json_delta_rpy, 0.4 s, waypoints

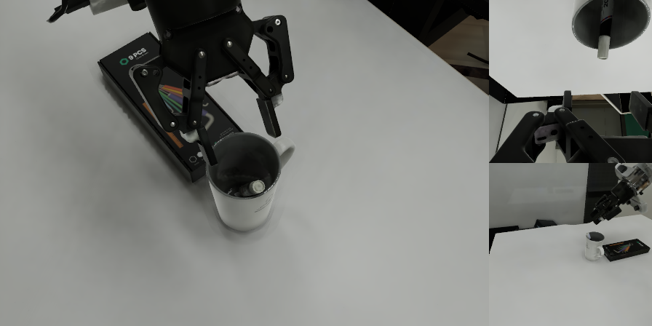R 688 123 211, 19 66 -73, -97 24 -3, 63. Camera 824 280 576, -30 -34 -89, -75 67 0

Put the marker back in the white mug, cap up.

{"arm": {"position": {"x": -12.2, "y": -4.7, "z": 0.8}, "rotation": {"roll": 0.3, "pitch": 1.6, "yaw": -0.5}, "grip": 0.70}}
